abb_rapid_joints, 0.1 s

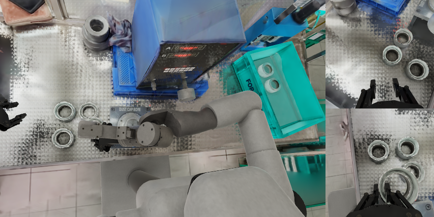R joints 75 4 -82 -109 107 58 -40, 232 237 142, 9 62 -78, 99 -12 1, 12. L joints -47 111 62 -93 -58 4 -69, 325 450 160, 36 -56 -75, -84 -55 0, 34. Camera 172 203 866, 19 -27 -94, -9 -96 25
T_ROB_R: MoveAbsJ [74.7,4.0,-82.3,-109.1,107.3,57.6,-39.9], vmax, fine, tool0;
T_ROB_R: g_MoveTo 12.1;
T_ROB_L: MoveAbsJ [-47.1,110.5,62.0,-93.1,-58.2,4.0,-68.8], vmax, fine, tool0;
T_ROB_L: g_MoveTo 34.1;

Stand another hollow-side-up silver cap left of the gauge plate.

T_ROB_R: MoveAbsJ [71.4,-0.5,-90.2,-103.3,96.9,52.9,-32.5], vmax, fine, tool0;
T_ROB_R: g_MoveTo 0.0;
T_ROB_L: g_MoveTo 34.0;
